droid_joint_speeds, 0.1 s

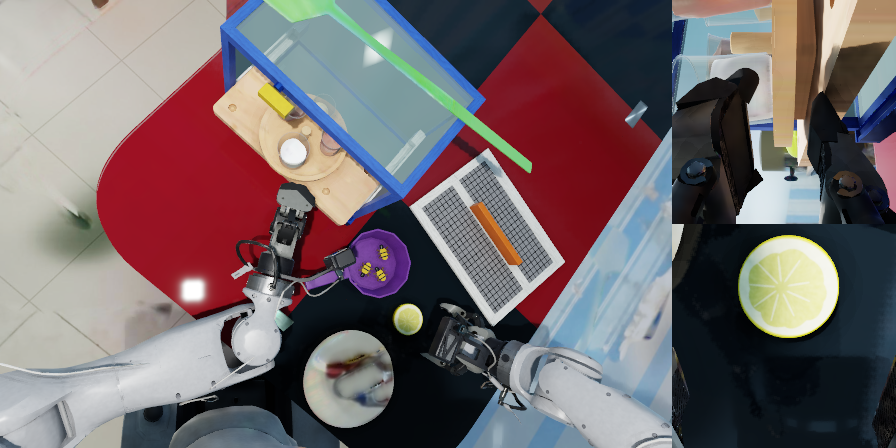R joints -67 23 13 -121 -52 -17 -11, 173 -366 76, 24 48 -85, 89 -46 0, 92. L joints 59 -84 -8 -81 156 13 -60, 425 -92 145, 96 -27 0, -1 -2 -100, 22. Camera 297 3 846, 10 -22 -97, -2 -97 22

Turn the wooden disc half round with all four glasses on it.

[0.00, 0.00, 0.00, 0.00, 0.00, 0.00, 0.00, 0.24, -0.57, 1.17, 0.05, -0.24, -0.86, 0.64, 2.19, 0.82]
